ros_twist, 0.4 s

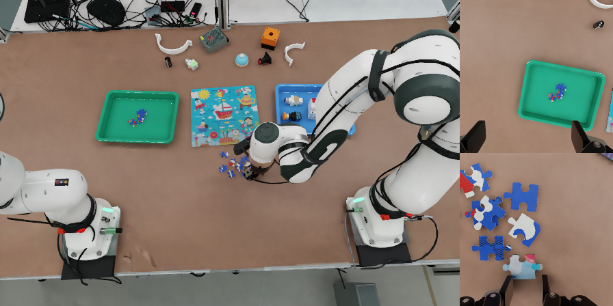R 142 -107 17, 0 -1 -100, 53 -85 1, 34. L 530 491 506, 0 4 -100, 10 -99 -4, 90. Camera -233 9 1076, 41 0 -91, -4 -100 -1

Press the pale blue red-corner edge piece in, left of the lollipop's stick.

right_twist: {linear: {x: -0.001, y: -0.001, z: -0.001}, angular: {x: 0.00, y: 0.00, z: 0.00}}
right_gripper: {position: 0.034}
left_twist: {linear: {x: 0.000, y: 0.000, z: 0.000}, angular: {x: 0.00, y: 0.00, z: 0.00}}
left_gripper: {position: 0.090}
